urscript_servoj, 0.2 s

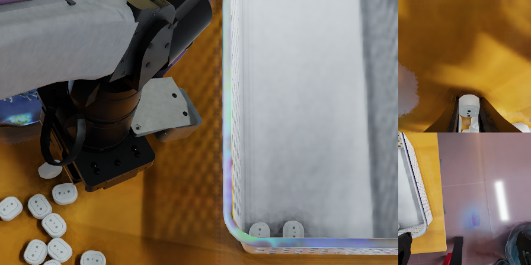R joints -12 75 90 -79 -6 -12, 273 -270 300, 45 1 -89, 2 -100 0, 90. L joints -20 104 55 -54 -6 24, 225 165 14, -18 18 -97, -70 -71 0, 16. Camera 25 -6 770, 33 10 -94, 29 -96 0
servoj([-0.2178, 1.3032, 1.5659, -1.3840, -0.1070, -0.2140]) # right
rq_move(0) # right
servoj([-0.3540, 1.8114, 0.9521, -0.9403, -0.1011, 0.4125]) # left
rq_move(210) # left

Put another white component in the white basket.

servoj([-0.3521, 1.7424, 1.0326, -1.1321, -0.0863, 0.3415]) # left
rq_move(227) # left
